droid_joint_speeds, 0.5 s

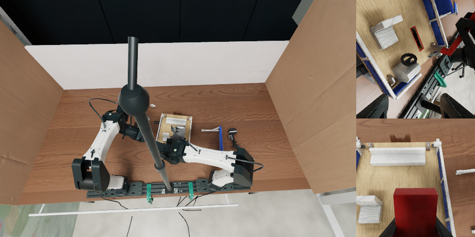R joints 70 78 62 -63 52 75, 212 -61 214, 78 -16 -61, -19 -98 1, 28. L joints -8 81 67 -74 50 23, 216 90 215, -8 -76 -65, -49 -53 69, 50. Camera -149 -35 1010, 51 -3 -86, -5 -100 0

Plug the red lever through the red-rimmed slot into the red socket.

[0.00, 0.00, -0.01, 0.01, 0.00, 0.00, 1.00, 0.01, 0.00, 0.00, -0.01, 0.00, 0.01, 0.47]
